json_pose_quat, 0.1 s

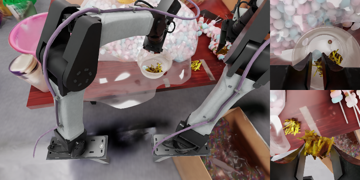R 352 -407 124, 31 -8 -95, -26 -97 -1, 47. L 381 -107 103, 59 -17 -79, -35 -93 -7, 19. Camera -86 -12 564, 50 -2 -87, -3 -100 1
{"right": {"position": [0.352, -0.407, 0.124], "rotation": [0.017, 0.978, -0.131, 0.162], "gripper": 0.047}, "left": {"position": [0.381, -0.107, 0.103], "rotation": [0.026, 0.928, -0.181, 0.324], "gripper": 0.019}}

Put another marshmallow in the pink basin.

{"right": {"position": [0.352, -0.407, 0.123], "gripper": 0.044}, "left": {"position": [0.380, -0.075, 0.129], "rotation": [0.021, 0.931, -0.176, 0.319], "gripper": 0.016}}
